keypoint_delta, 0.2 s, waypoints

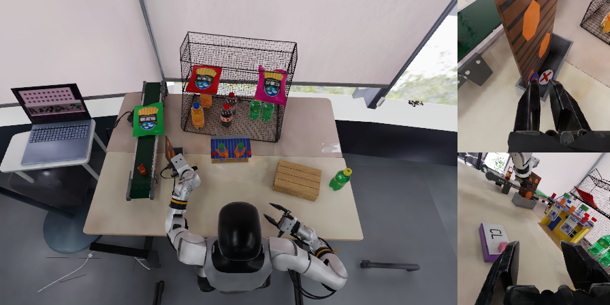R 178 1002 331, -81 9 59, 47 -51 72, 45. L -201 1020 536, -44 58 69, 82 -5 57, 10. Camera 1126, 2 86 51, 100 -2 0

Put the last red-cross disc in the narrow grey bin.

R500500500498502497502497503 L497484469501501498501501498
